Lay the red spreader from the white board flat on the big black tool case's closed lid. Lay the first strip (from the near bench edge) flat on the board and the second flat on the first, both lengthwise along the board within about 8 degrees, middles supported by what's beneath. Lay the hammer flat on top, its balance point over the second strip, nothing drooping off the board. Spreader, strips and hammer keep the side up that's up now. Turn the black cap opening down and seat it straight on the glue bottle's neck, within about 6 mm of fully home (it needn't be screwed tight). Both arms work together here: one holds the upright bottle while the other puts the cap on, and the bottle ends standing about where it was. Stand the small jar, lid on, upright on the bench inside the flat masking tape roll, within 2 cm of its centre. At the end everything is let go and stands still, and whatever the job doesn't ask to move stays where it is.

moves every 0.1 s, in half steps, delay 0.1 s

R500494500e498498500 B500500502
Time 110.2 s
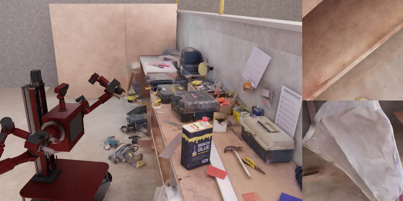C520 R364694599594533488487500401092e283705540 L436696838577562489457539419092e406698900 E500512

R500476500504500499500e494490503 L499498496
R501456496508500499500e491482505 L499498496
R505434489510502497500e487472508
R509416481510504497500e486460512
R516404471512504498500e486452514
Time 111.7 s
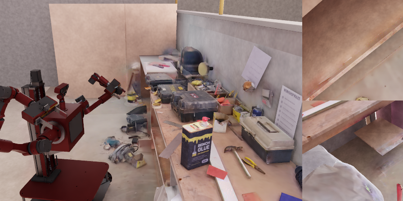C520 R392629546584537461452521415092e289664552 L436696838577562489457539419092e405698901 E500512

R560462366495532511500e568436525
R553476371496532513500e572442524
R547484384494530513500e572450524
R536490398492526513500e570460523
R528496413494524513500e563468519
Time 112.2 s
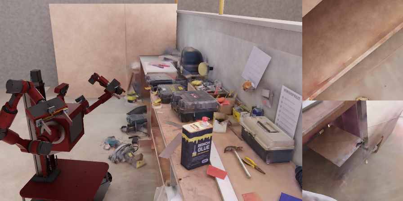C520 R406622511565544438427510432092e306649558 L436696838577562489457539419092e405698901 E500512

R522500428495520511500e559474518
R517500445495516511500e546482514
R513500462495512507500e536488511
R509498479496506503500e519494505
R505496493e509496505
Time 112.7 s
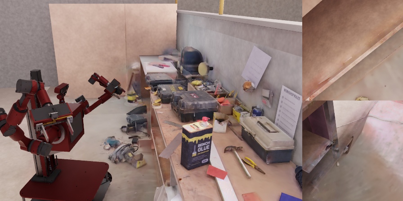C520 R410623495550547427417500444092e318643561 L436696838577562489457539419092e405698901 E500512

R504496499
R502496502
R502494502
R502494500
hold
hold
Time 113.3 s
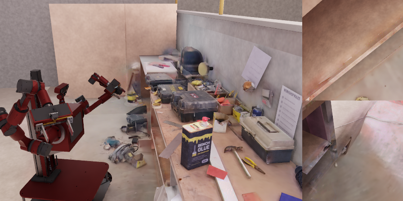C520 R410623495550546426417500444092e319643562 L436696838577562489457539419092e405698901 E500512

hold
R500500500505500503500 L506488499500500500460
R500500500509500507500 L510478499500500500460
R502500502509500507500 L512476498500500500484
R502502502509500505500 L512476498
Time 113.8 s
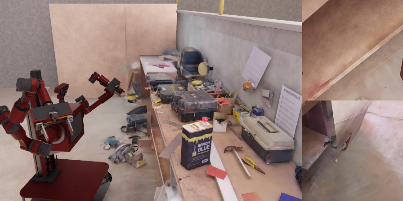C520 R410622494548551429417500444092e323641564 L437692838578562489457539419054e406696899 E500512

R500502502509500505500 L512474498
R500500502509500507500 L512474498
R500500500511500507500 L512476498
R500502502511500507500 L512476498
R502502502509500507500 L512476498
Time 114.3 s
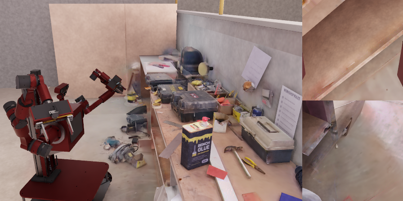C520 R410622494545560434417500444092e334636572 L441685837577562489457539419053e408692897 E500512

R502500502509500507500 L512476498
R503500504509500507500 L512474498
R503500504509502505500 L512474498
R505500505509502505500 L512476498
R500498500511500507500 L512474498
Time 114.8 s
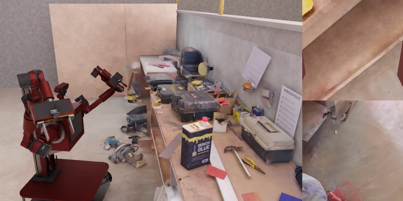C520 R411622495541567438417499444092e348631582 L443679837578562489457539418053e410688895 E500512

R498498500511500507500 L512474498
R500498500509500507500 L512472498
R500498500509500507500 L512472498
R498498500509500507500 L512472498
R500496500509500507500 L512472498
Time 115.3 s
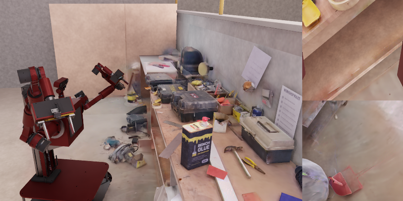C520 R411622496536576446417500444092e351622580 L447672836578562489457539419053e410681896 E500512

R500498500509498507500 L512474498
R498498500511498507500 L512472498
R498498500511500507500 L512472498
R500496502509500507500 L512472498
R500498500509500507500 L512474498
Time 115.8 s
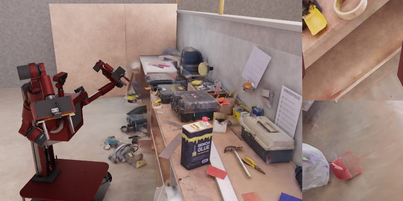C520 R410622496532582453417500444092e353614577 L450665836578562489457539418053e410674896 E500512

R500498500509500507500 L512474498
R500496500509500507500 L512472498
R500498500509500507500 L512472498
R498498500511500507500 L512472500
R500498500511500507500 L512474500
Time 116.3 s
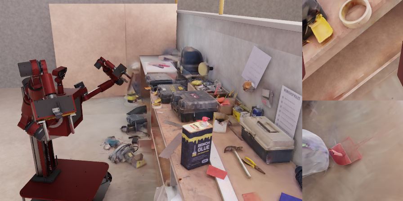C520 R410623496526588461417500444092e356607574 L453658835578562489457539419053e410667897 E500512

R500496500509500507500 L512472498
R500498502509500507500 L512472498
R498498500509500507500 L512474498
R498498500509500507500 L512474498
R500498500511500507500 L512472498
